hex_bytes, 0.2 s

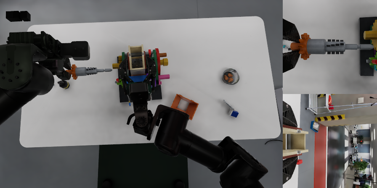R -23 643 244, -8 26 96, 100 -1 8, 64. L -284 687 202, -3 100 0, 6 0 -100, 19. Camera 867, -1 99 17, 100 1 0

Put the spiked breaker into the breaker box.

7DF7FE80A80080080075586A8317ED7B58147F1F16
